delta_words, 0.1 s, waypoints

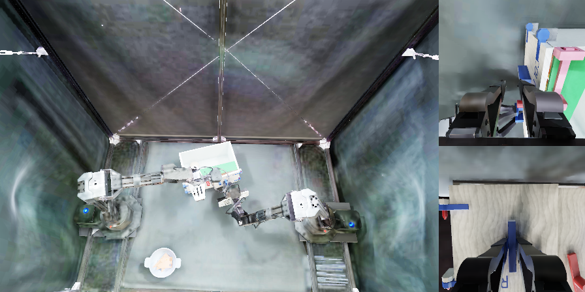R 53 1162 394, -35 24 90, -93 0 -36, 8. L -70 1106 348, 17 98 5, -25 0 97, 16. Camera 1242, 1 89 46, 100 -2 0

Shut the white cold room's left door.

R left 3 away 6 cw 5 close 8 L right 0 tipaway 1
